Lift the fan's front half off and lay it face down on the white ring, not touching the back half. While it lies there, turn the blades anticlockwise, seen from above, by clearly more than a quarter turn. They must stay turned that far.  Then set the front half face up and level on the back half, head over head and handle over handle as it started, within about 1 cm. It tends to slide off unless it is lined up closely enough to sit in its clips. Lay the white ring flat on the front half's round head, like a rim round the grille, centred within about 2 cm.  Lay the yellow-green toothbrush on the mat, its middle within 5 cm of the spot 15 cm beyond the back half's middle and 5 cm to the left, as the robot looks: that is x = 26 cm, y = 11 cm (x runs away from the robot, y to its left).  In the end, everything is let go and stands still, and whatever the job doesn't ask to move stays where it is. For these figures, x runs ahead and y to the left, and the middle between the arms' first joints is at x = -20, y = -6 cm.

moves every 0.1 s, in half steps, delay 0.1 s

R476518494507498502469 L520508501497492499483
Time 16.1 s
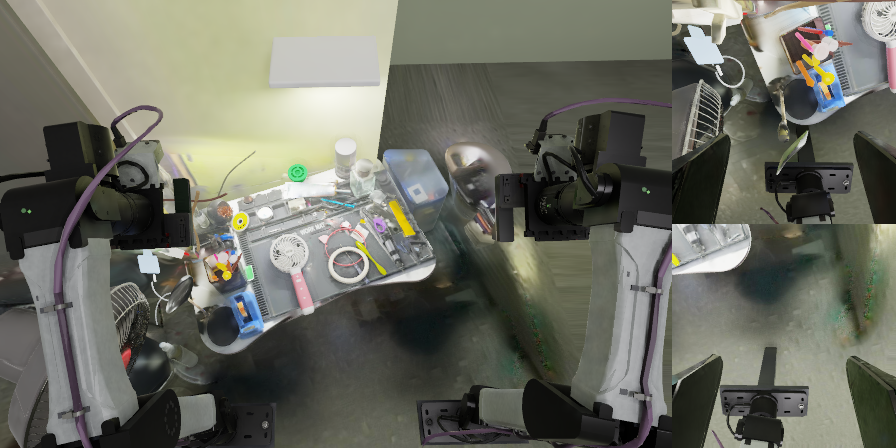C561 R574640325499589546600500503087 L426638320497587550600501504087

R451534489512496504469 L539514500496484500483
R433544483521494505481 L554522501493478498489
R448514494525498503500 L536516499496480500500
R454506503531500503500 L532512500497480499500
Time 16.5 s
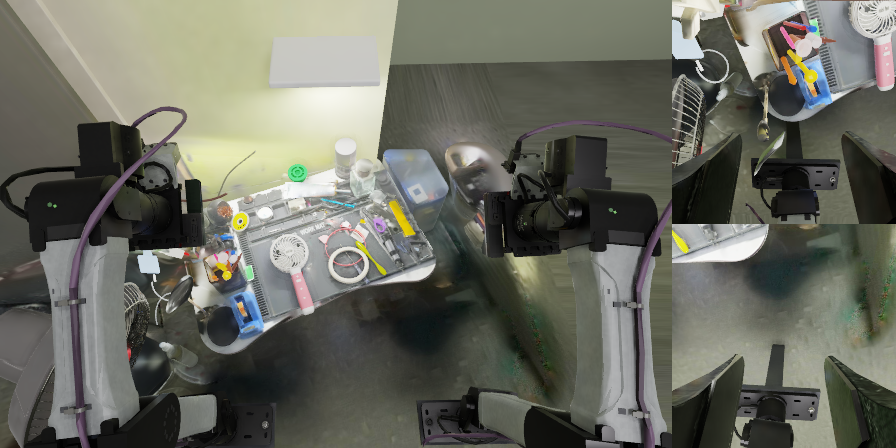C561 R565649320494588547600503509057 L434641320497589546600499507070

R450514509531502503500 L539514500498482501500
R435534499529498504500 L556520500496484500500
R455516505525502503500 L541514501497486499500
R457510510530504506500 L537514503498484501500
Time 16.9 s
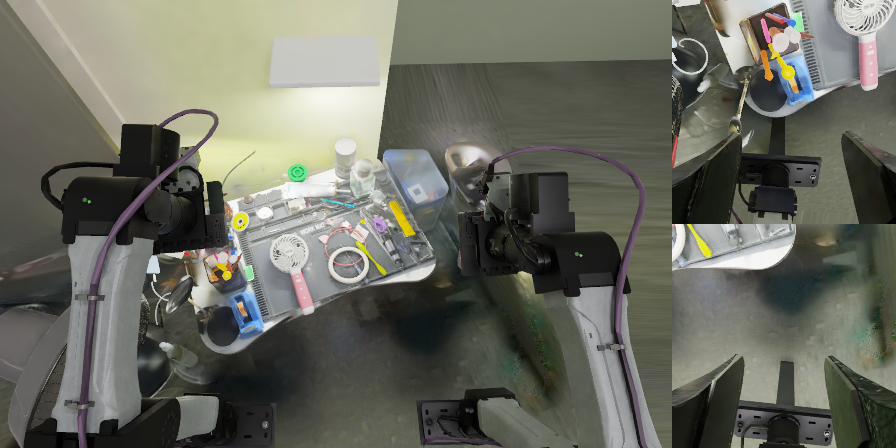C561 R556656317490584553599503514057 L442643320496590544599499512070

R451514512533504507500 L542520503494484500500
R434532500531500507500 L557526504492488501500
R453512505526504507500 L540524504492488501500
R456508513531506507500 L535526502492486501500
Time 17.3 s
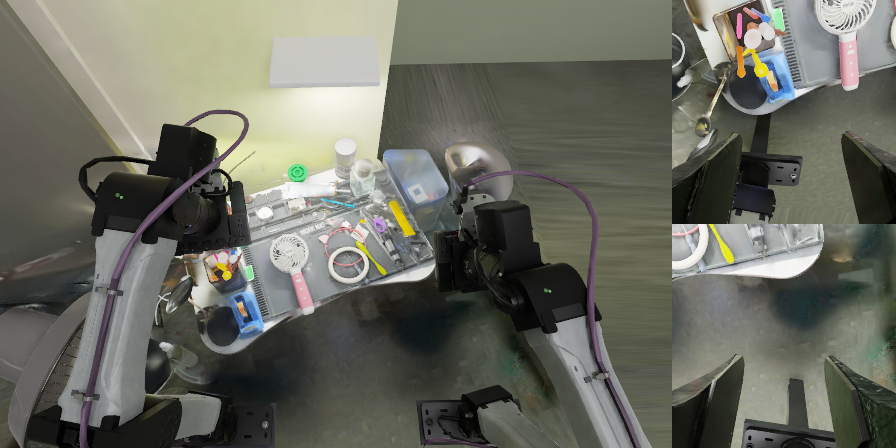C561 R547662315487579560598503518057 L450645321496591541599498515070

R449512513533508509500 L539528500492486501500
R436528501533504509500 L551532500492488501500
R455510506527506509500 L539528500492490501500
R458504514530508510500 L533530502494488502486
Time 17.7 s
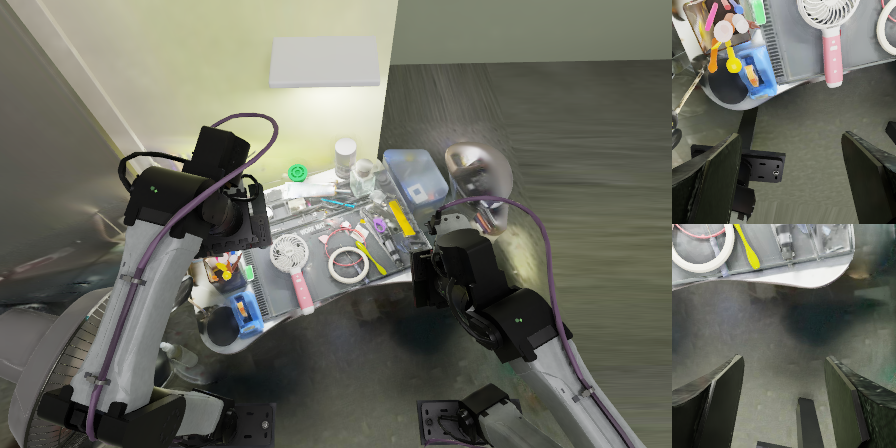C561 R538670313483574566597502522057 L458649320495592538598498518070

R450506515533508513500 L534532504494488502486
R435522504533504513500 L545540504494490500491
R453508507528506513500 L533534507494492502500
R454504514531510514500 L526540507496490501500
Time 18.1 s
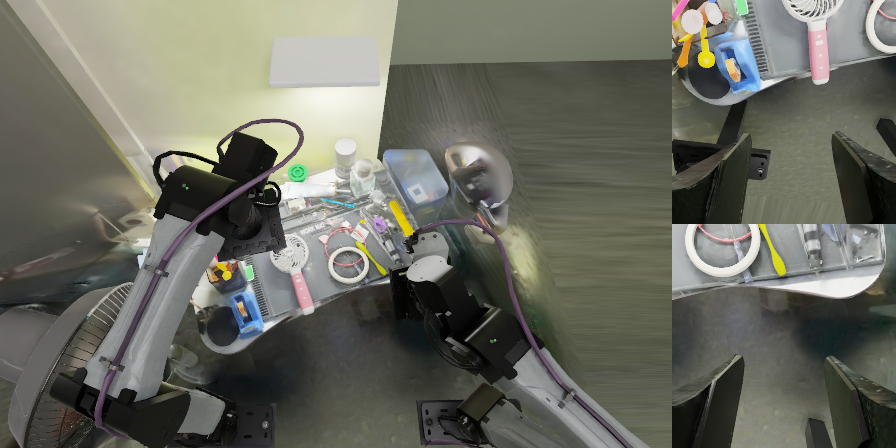C561 R529677311480568571597501526057 L464653320495594534598498521056

R446504515534508515500 L524544508496490501500
R431518505534504515500 L530554506494490500500
R450506511527506515500 L524540506496492501500
R452506514527510515500 L522546507496492501500
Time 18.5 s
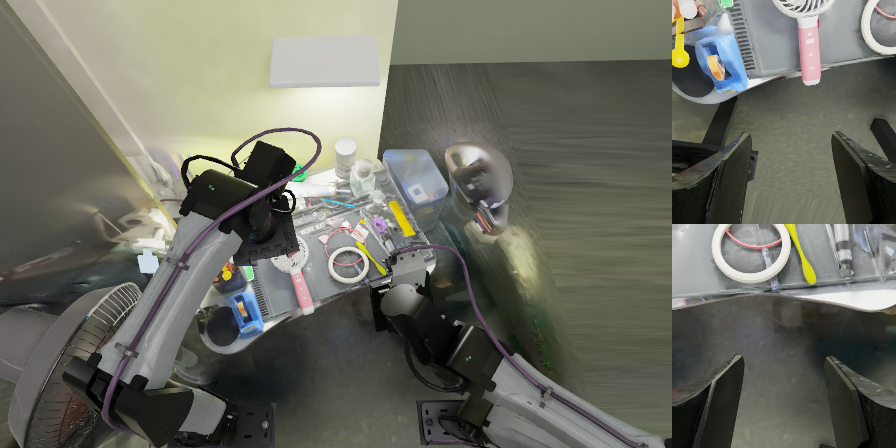C561 R521682309476560577596501529057 L468660321494595531597498524056

R443508513528508517500 L520552503496492500500
R428524502530504516500 L522564500494490500500
R448514505525506516500 L518548502496492500500
R444502511529508521500 L520550503496492500500
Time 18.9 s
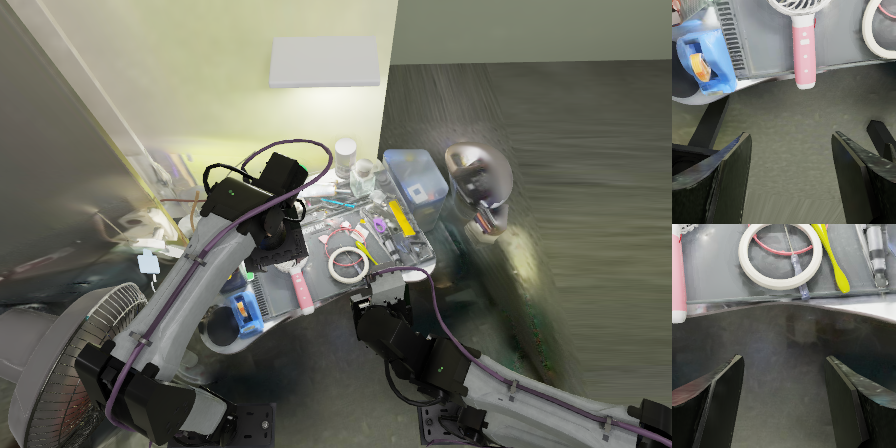C561 R512690307474553581595499532057 L471667320494596528596498527056

R430488514535508529500 L520556503496492500500
R415498507537506529500 L523570498491492499500
R421514500533504524500 L522574496491492499500
R429516499530504523500 L525570497490492497500
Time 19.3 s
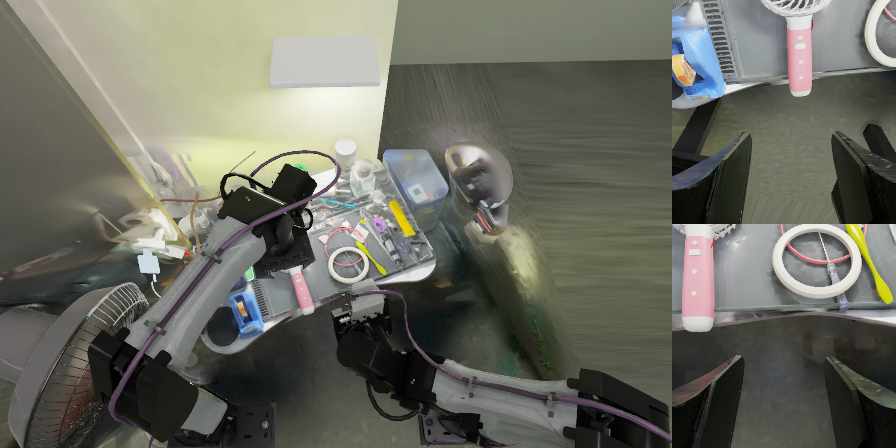C561 R502695307470541586594499533057 L473676320492597525595499531056

R435516499527502520500 L525564497492492497500
R448508499524502517500 L523554498494494496500
R453498501522502517500 L519548493493494498500
R458494501521502515500 L515544488491496499500
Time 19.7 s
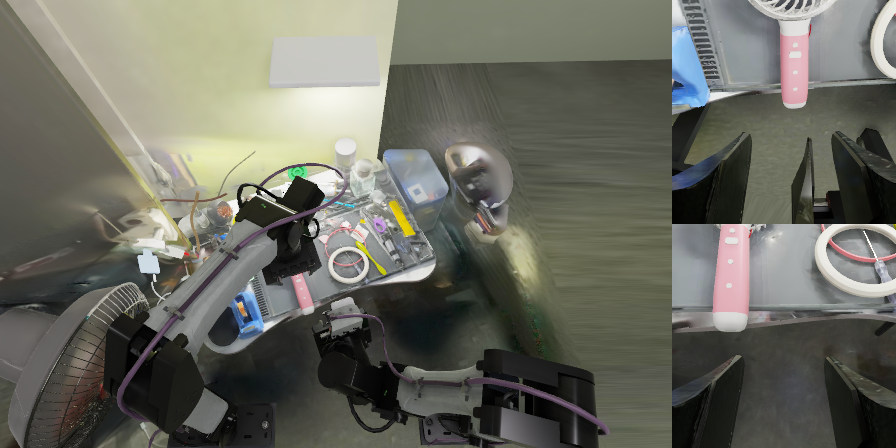C561 R493702305466533588593500536057 L475684320492597522594499534056

R463496499518502514500 L512540487489498500500
R468494500517502511500 L509538484490498502500
R470488501515504511500 L507532484490498502500
R473484502515504511500 L506528483490498502500
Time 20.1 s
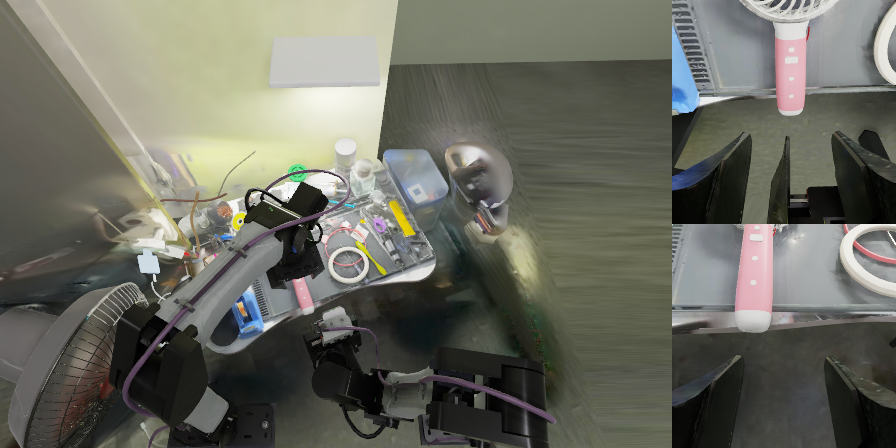C561 R489706304465527589593500537057 L476689320492598520594500535056

R473484502512504510500 L505526485490498502500
R473484502512502510500 L504526483490500502500
R473486502510502509500 L504526481490500502500
R473490502510502509500 L504526481490500502500
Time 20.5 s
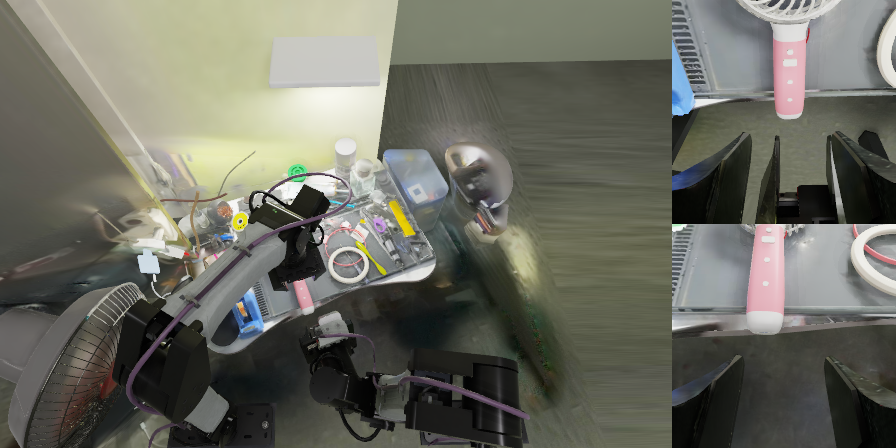C561 R486707304464524590593500537057 L477691320492598519593501536056

R479486502509502507500 L504522481490500502500
R484484502507502506500 L502516484493500503500
R490482502507504506500 L502514484493500503500
R490484502506504504500 L501512485493500503500
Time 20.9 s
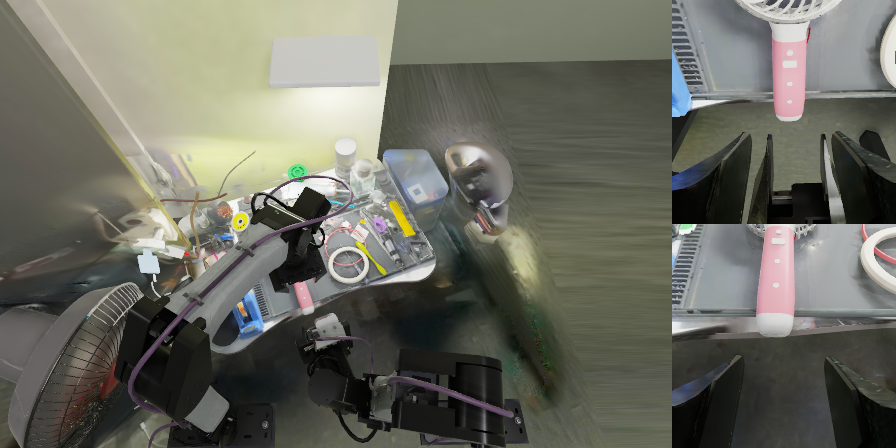C561 R485707304463522590593501538057 L477692319492598518593501536056

R490486502506504504500 L500512483493500503500
R490488502503502503500 L498512484493500503500
R494490500 L499510485493500503500
R498496501 L499506492
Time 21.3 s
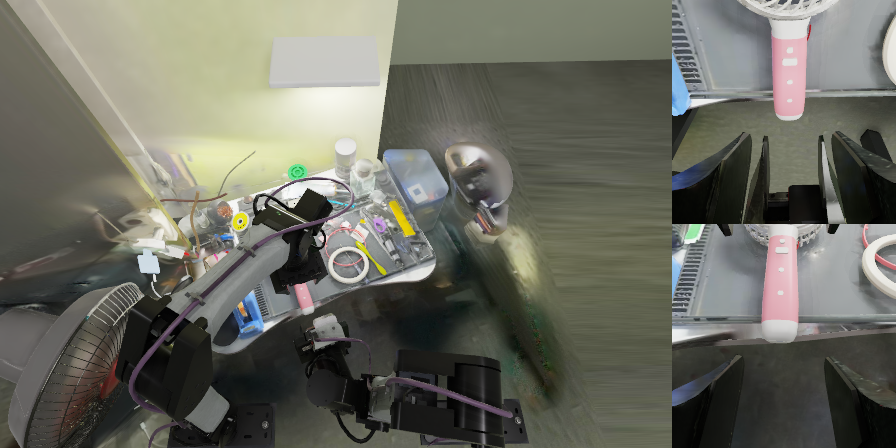C561 R483706304464520591593502537057 L477693318491598517593502536056

L500502494
L500500494
L498498494
L498498494
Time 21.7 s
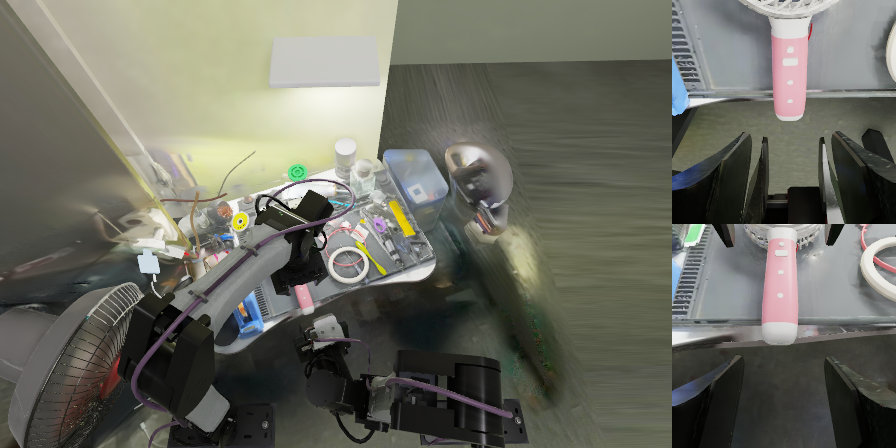C561 R484705304464519591593501536057 L478694318491598516593503536056

L496498495
L497498497
L497498497
L497498497
L497498497
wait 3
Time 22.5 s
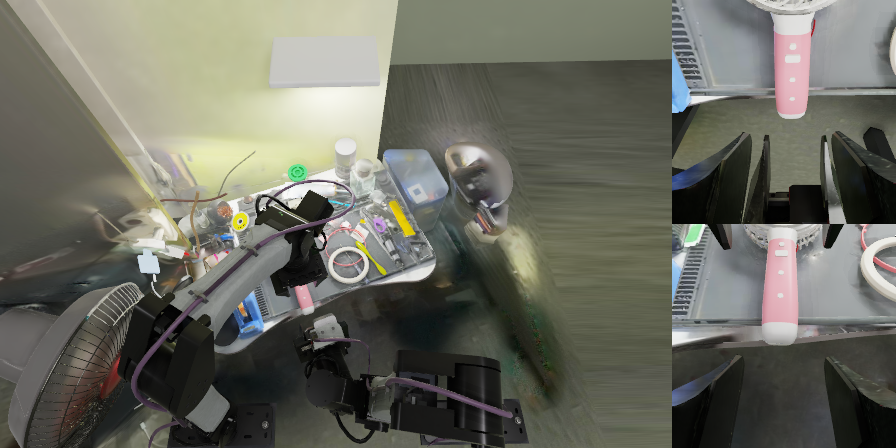C561 R484705304464519591593501536057 L477694318491598515593503536056

hold
R491508510501500502490 L506524504503500497490
R482516520500498504490 L512552504507500495490
R480524527499500503493 L513566499505500496493
R485528527 L516564502507500495500
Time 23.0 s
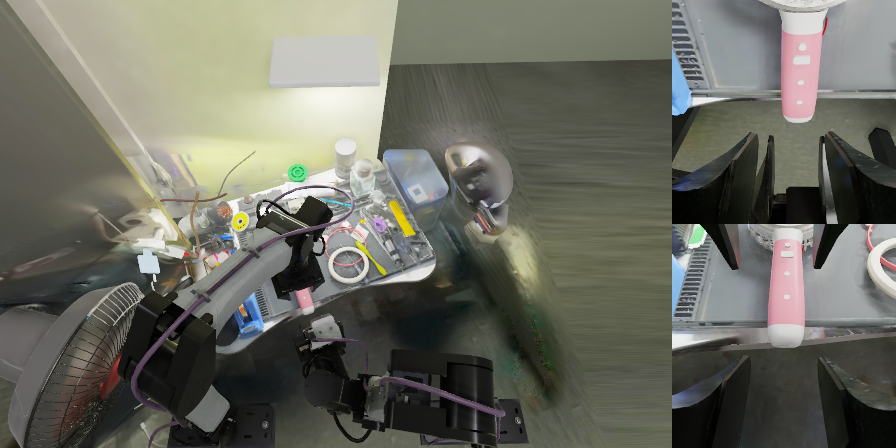C561 R481707305464519591593502536047 L476700314489599512593506536046

R488522524 L520548512507500495500
R490520519 L518544512507500495500
R493514516 L514534514505500496500
R494508513498498501500 L511526513506500498500
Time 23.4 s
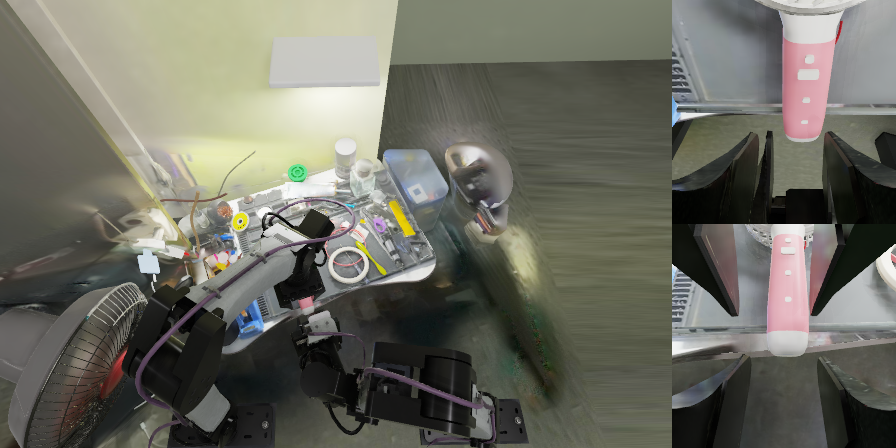C561 R480710308465519592593502536047 L477706313490599512593506535046

R495506510 L512518515506500498500
R497506508 L511514513506500498500
R500508506497498499489 L509514513506500498490
R501510508497498499489 L509516512506500498490
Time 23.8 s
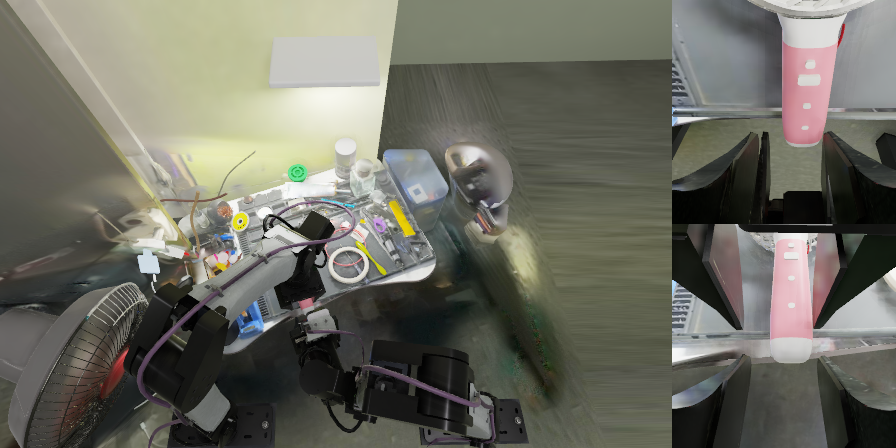C561 R479710309464519592593503536043 L477706314490599512594505535042

R501510508497498499494 L509516512506500498494
R500510506 L506516510
R499508503499498498487 L503514507503500501464
R497504499500498500487 L503514507503500501464
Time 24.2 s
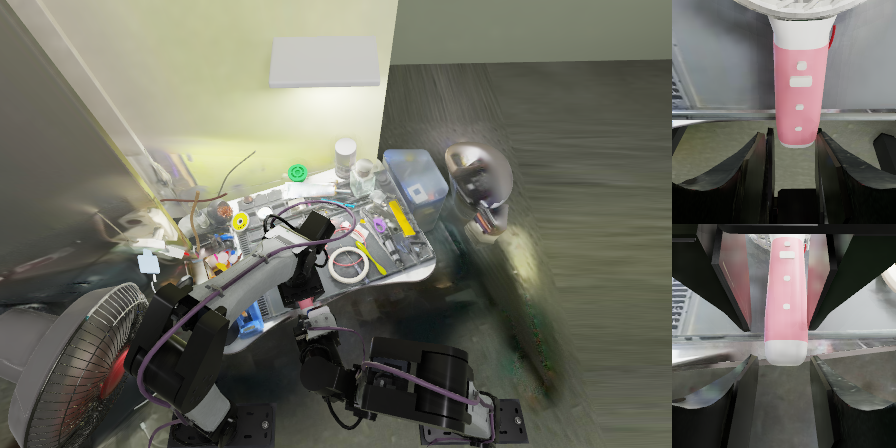C561 R480711310464520591593503536032 L479706315493599514594502535020

R500504500499500498492 L495514504501498504481
L484514498498498507500
L484512498497498508500
L483512496497498508500
R500502500500500500506 L483512496497498508500
L486512497497500508500
L484506493497500508500
L483500489495498508500
L483492489495498508500
L484482487495498508500
L483472485495498508500
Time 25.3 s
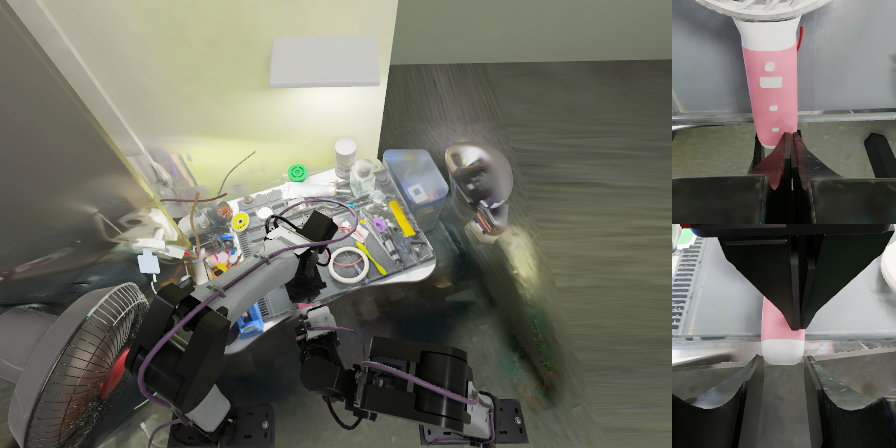C561 R479711310464519591593503536028 L480707315494599515594500535000

L483464483493498509500
L485458484495500508500
R504502499 L495454493
R504502499 L501450504504500500500
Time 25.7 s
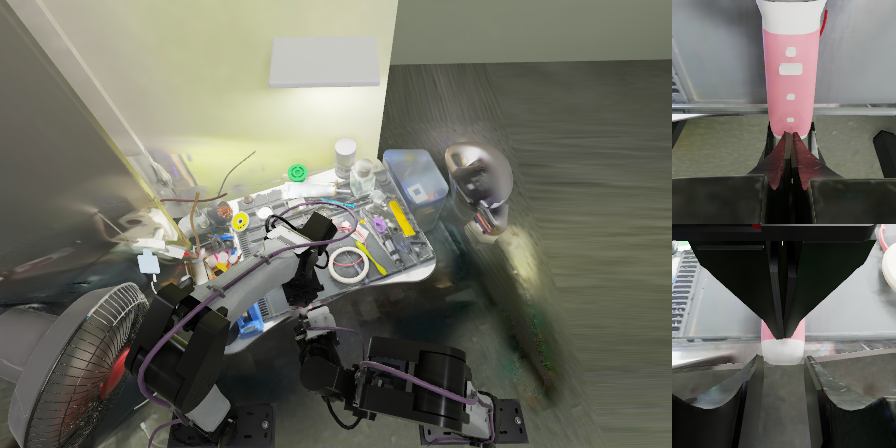C561 R479710310464519591593504536028 L478706313490599511593506535000

R504502499 L505448507
R504502499 L505446507506500498500
R504502499 L507444508507500497500
R504502499 L507448506507500497500
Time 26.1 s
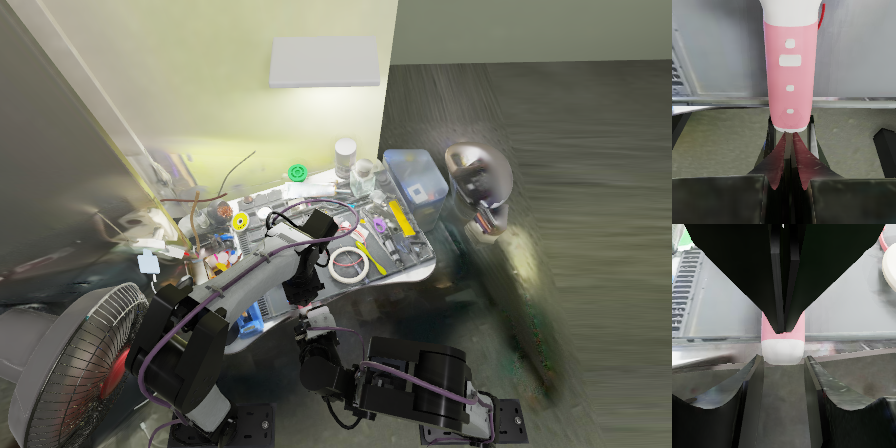C561 R479710310464519591593504536028 L478704313490599511593506535000

R504502499 L504452505507500497500
R504502499 L502454506507500497500
R504502499 L502454506507500497500
R504502499 L503454507507500497500
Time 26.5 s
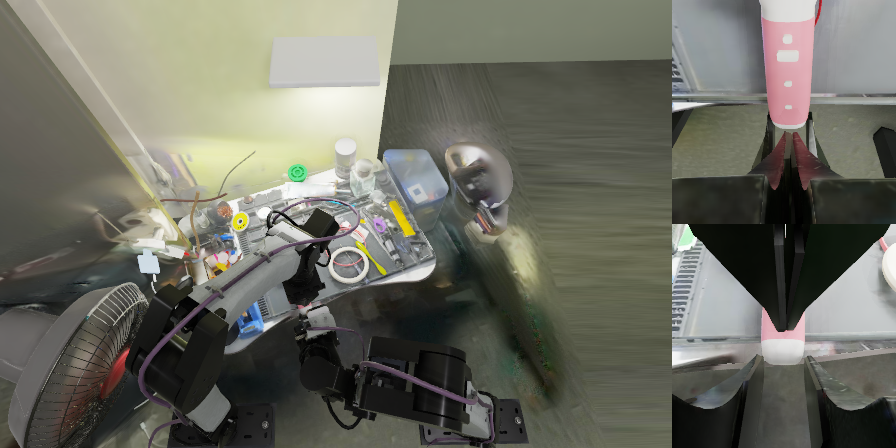C561 R479710310464519591593504536028 L479703313490599510593506535000

L503454507507500497500
R504502499 L503460507507500497500
R502502499 L501474502
R504502499 L499490498
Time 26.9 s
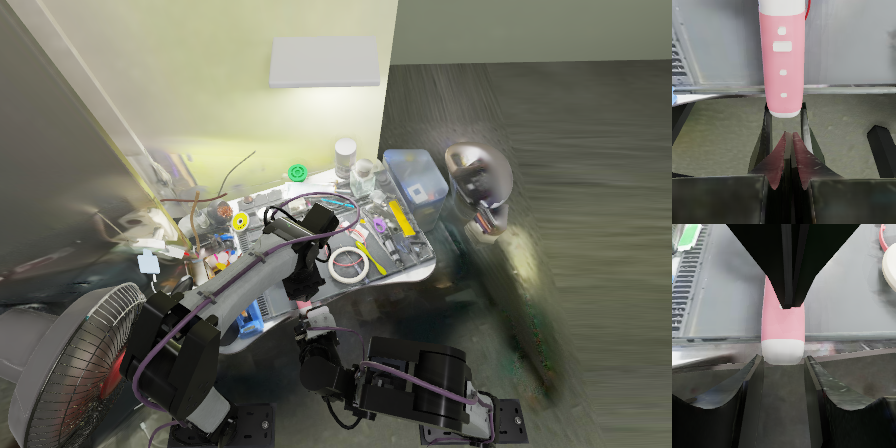C561 R479710310464519591593504536028 L479698314491599514594503535000

R504502499
hold
hold
hold
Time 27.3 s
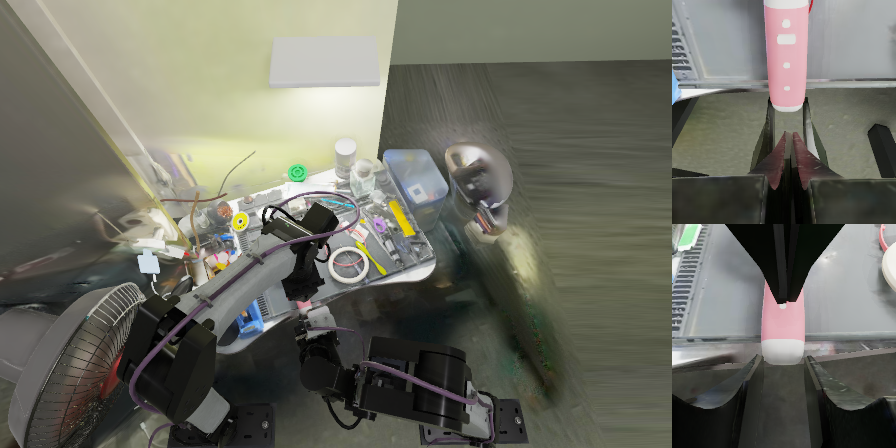C561 R479710310464519591593504536028 L479697313491599513594504535000

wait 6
R502502499499500498528 L501502502500500500540
R502502499499500498528 L501502502500500500540
R502502499499500498519 L501502502500500500540
L501502502500500500517
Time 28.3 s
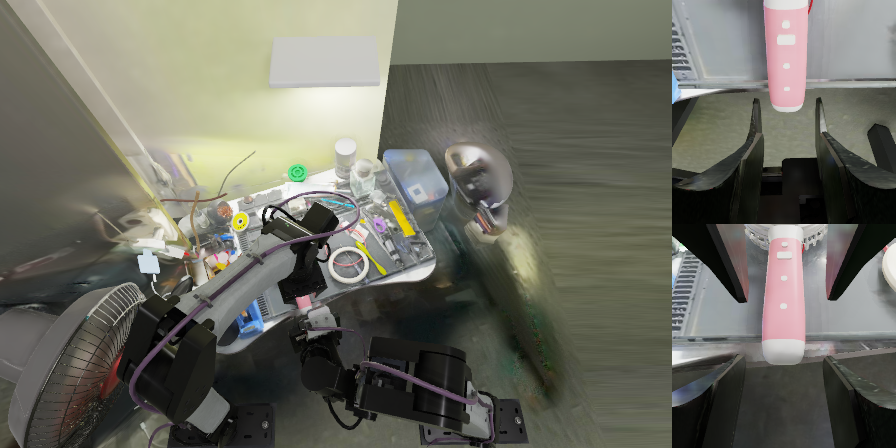C561 R479710310464519591593504536055 L479697313491599514594504535044

R509498490499502496500 L500498504500500500512
R518494480 L498496505
R518494485 L496496506
R514488482 L493498505
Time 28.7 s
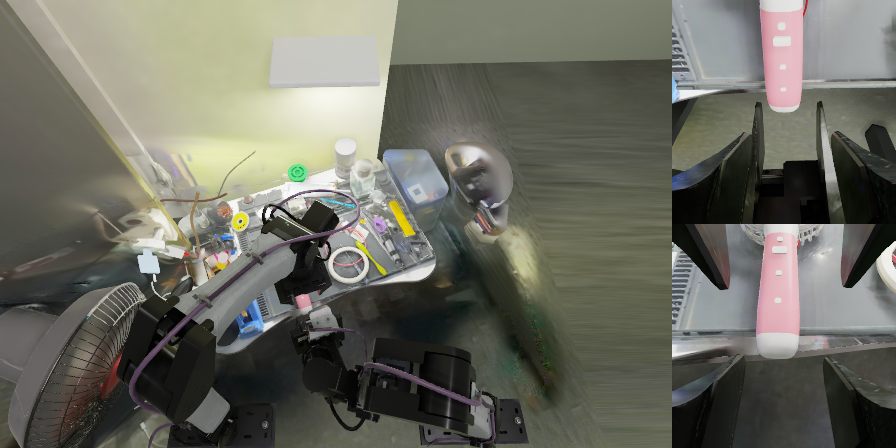C561 R482711308464521591593502537055 L480696314492599515594503535056

R511484483 L491498504
R512480480501506504500 L491498504
R508482488501506504500 L491502499
R499472492504506509500 L489504498495502504500
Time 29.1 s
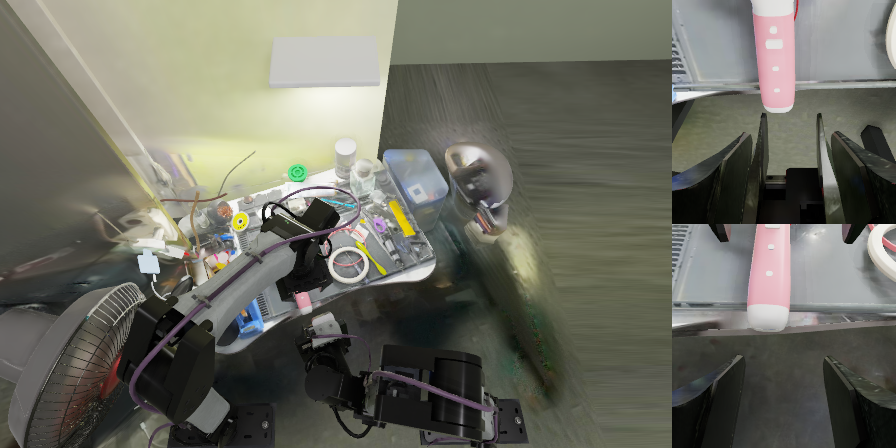C561 R485713304465525590593495538055 L480695316493598516594501535056

R490456495505506518500 L487504499493500505500
R486450492506504521500 L487504501495500504500
R486448492507504523500 L485502501495500504500
R486450492506506521500 L485502499495500504500
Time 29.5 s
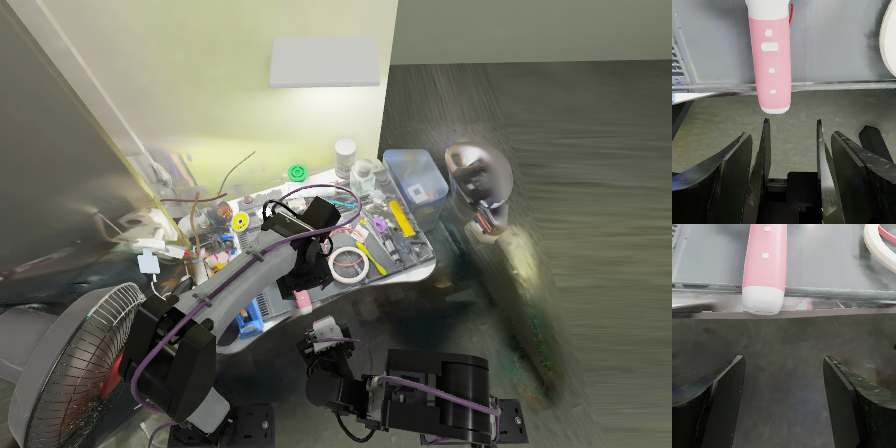C561 R486712303464526590592494539055 L481695316493598517594501535056

R484454498506506521500 L484504498495500504500
R484454502506508521500 L484504498493500505500
R482458505506508521500 L483506496493500505500
R482460505506508521500 L483506496493500505500
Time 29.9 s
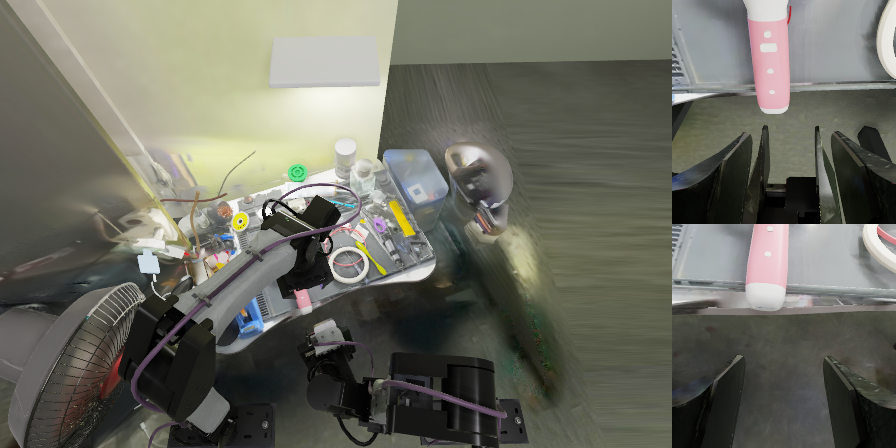C561 R487712302464526590592494539055 L480695317493598516593501536056

R482458505504506522500 L485506495495502504500
R482458505504506522500 L492504495
R481462505503506520500 L496504495
R482470505505504518500 L497502497
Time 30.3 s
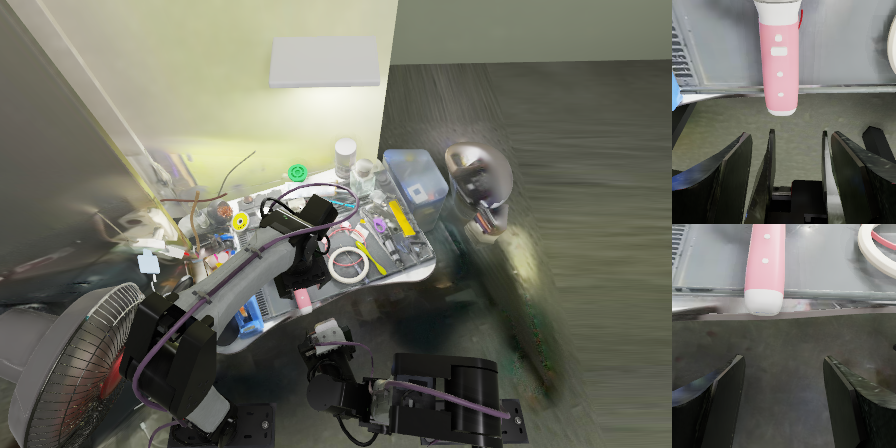C561 R486709302465523591593497537055 L479695317491598515594503535056

R484478502503502514500 L497502497
R485484501502500510500
R490492502
R494496500
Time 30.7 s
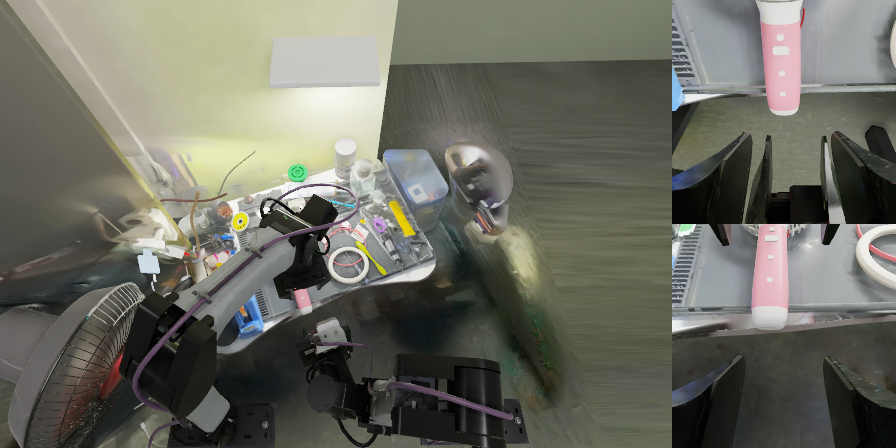C561 R485707302465520591593502535055 L479695316491599515594503535056

hold
hold
hold
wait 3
R486508514500498500491 L501526504503500497490
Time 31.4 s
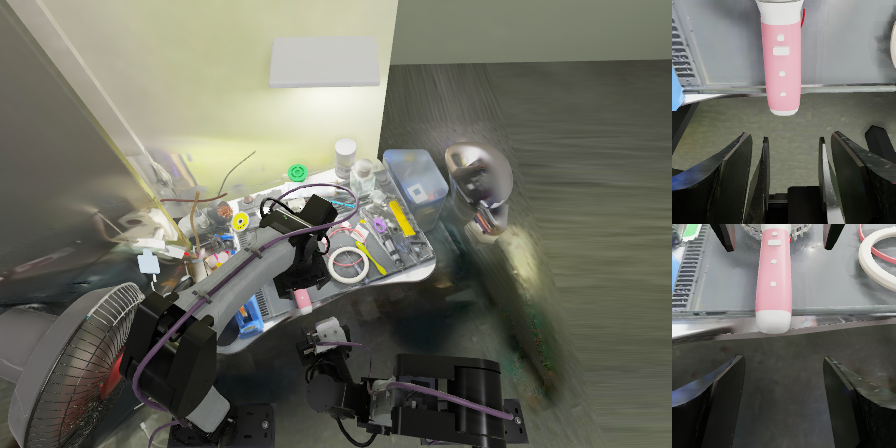C561 R484706302465520591593502535055 L479695316491599515594503535056

R473514525500498500491 L504552509507500495490
R469522531501498497494 L501564508506500493494
R478538532501498491500 L506558515508500493500
R489540526500498489500 L509544518510502492500
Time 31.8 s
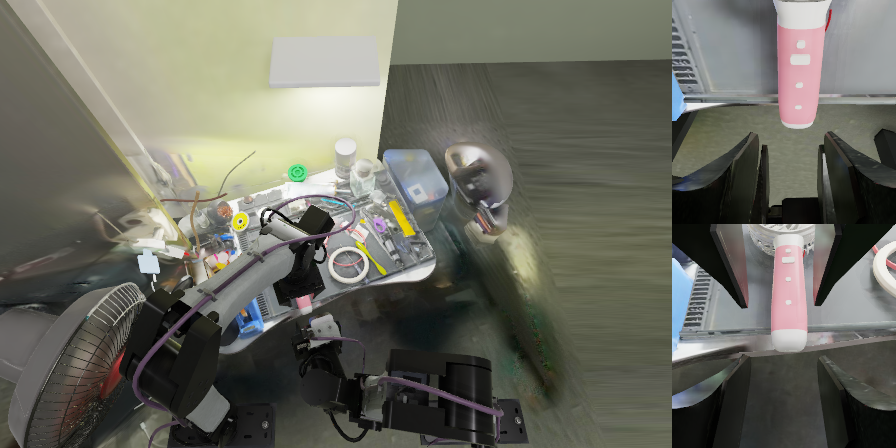C561 R480706306465518592594505535047 L476703314489599512593506535046

R492536523500498489500 L511536517508502493500
R494528517499498492500 L513526517508502493500
R497526514499496492500 L510522515506500493500
R501526508498496490500 L509522513504500494500
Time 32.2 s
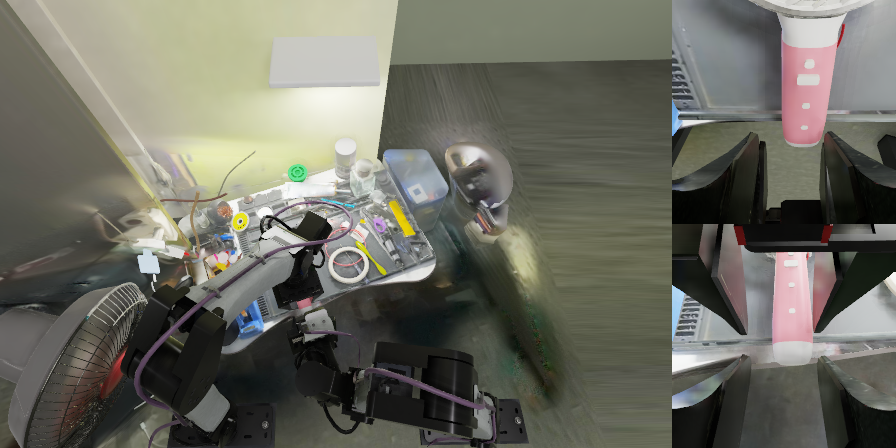C561 R478707309465518592594505534047 L476706313490599512594505535046

R505528507498496490500 L509520512504500494500
R504528505498498490489 L509522512505500496490
R504528505498498490489 L511512513505500496490
R504526505498498490493 L512506515506500493493
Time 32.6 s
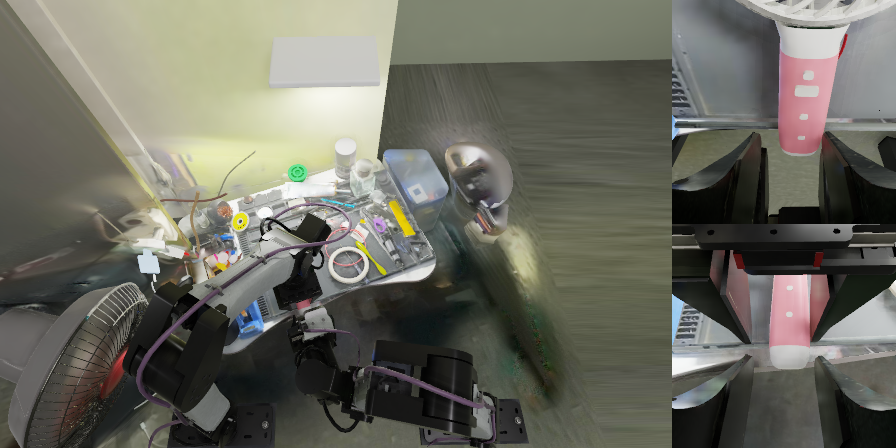C561 R478708309465518592594505535037 L475708314490599512594505535037

R507528506498498490500 L511506513506500493500
R506524504499498492487 L511504511505500496464
R503514501500498494487 L508504505503500497464
R500504500499498498492 L506502504501500497472
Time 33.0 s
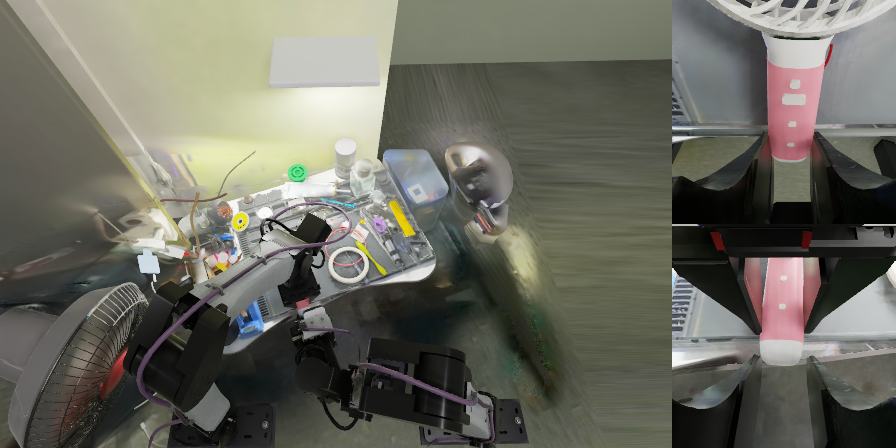C561 R478711310465519592593502536028 L476709315491599514594503535028

R504504500 L504502500499500498473
R504504500 L504502500499500498473
R504502500 L504502500
R504502500499500498506 L504500500
R504504500
R504502500 L501494497
R504502500 L500490496498500501490
R504502500 L502480493
R504502500 L501472491
R504502500 L501460491
R504502500 L500452489
R504502500 L500446489498500501490
R504504499 L502442489
R504506499 L504440488
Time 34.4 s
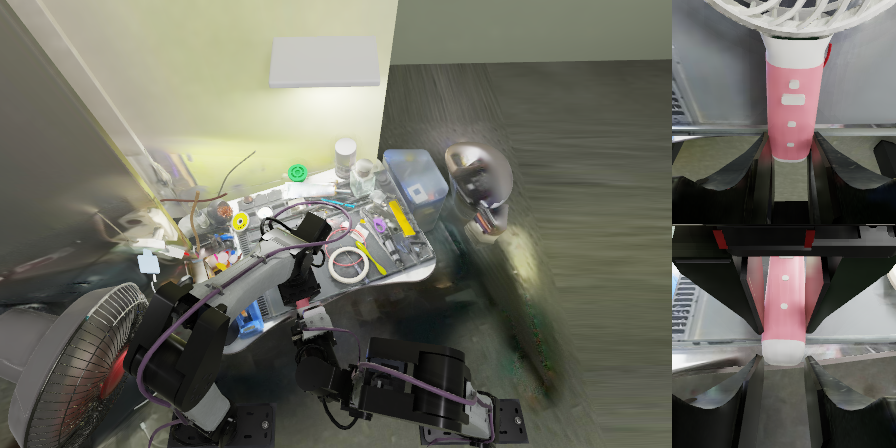C561 R478710310465518592594503535028 L476708315490598515594504535028

R505508496 L506438489
R507510497498500494500 L509436490501500497490
R507512497498500494500 L510434492
R507514495497500493500 L511438489
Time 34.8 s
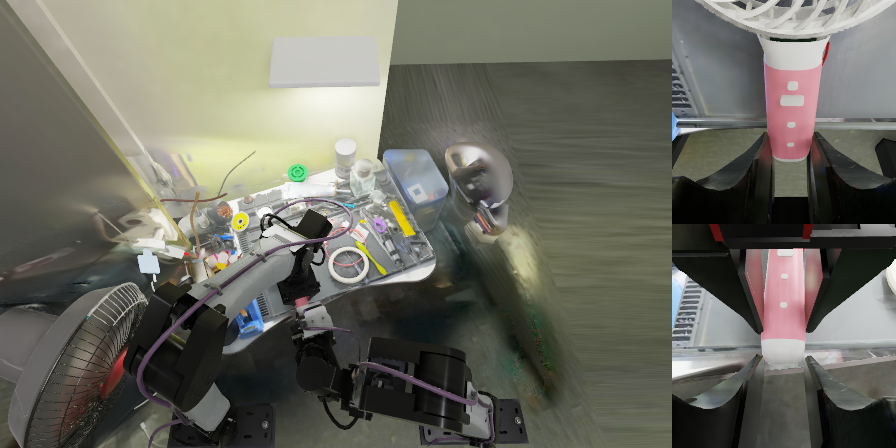C561 R477709310465517592594505535028 L476706315490599514594505535028

R507514495499500492500 L510440492
R507514495499500492500 L510442492504500494490
R503508497 L508446493505500496490
L503450497507500497490
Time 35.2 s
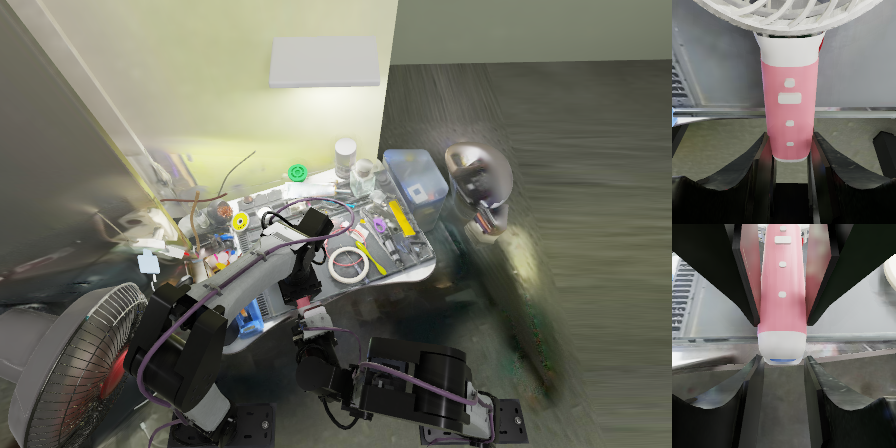C561 R479711310465520592594501535028 L477705314491599512594504535027

R497500499 L503452497506500498490
R497500497 L501458497506500498490
R497500497 L498476494
R497500499 L494498490
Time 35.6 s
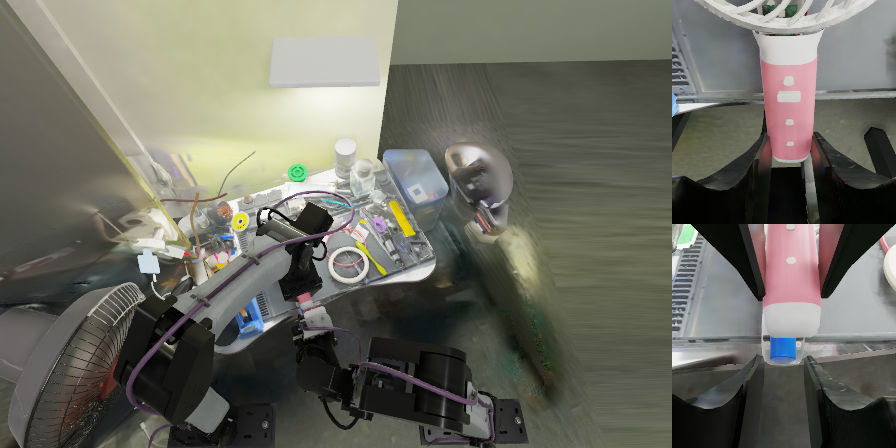C561 R479711310465520592594501535028 L478698315494598516594500535027

L495508491
L497508497
L497508499
L498508501
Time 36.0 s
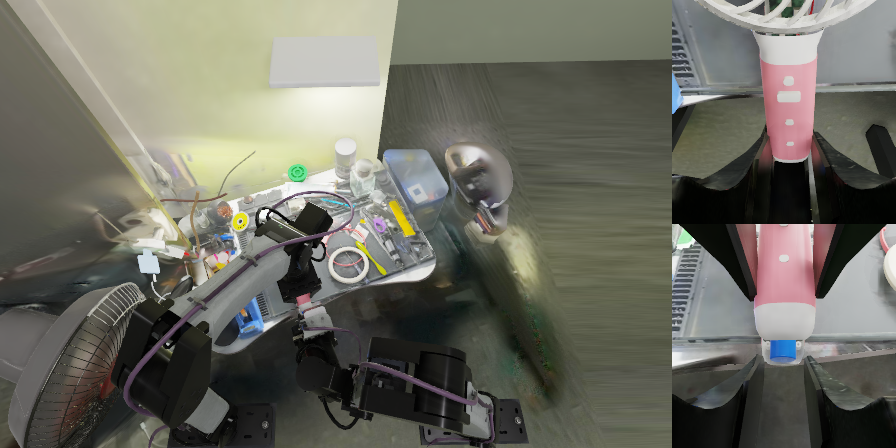C561 R479711310465520592594501535028 L478698314493599515594501535027

L498508501
L498508501
L498508501
L498508501
L498506501
L498506501
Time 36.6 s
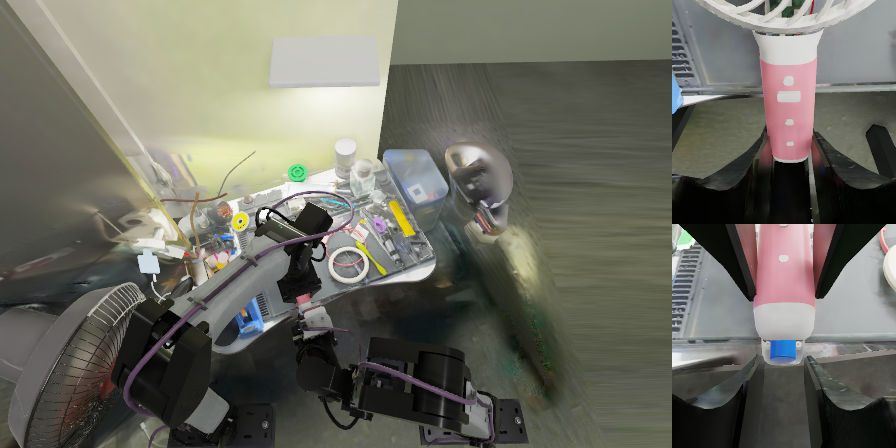C561 R479711310465519592594501535028 L478698314493599515594501535027

L498506501
L500506500
L500504500
hold
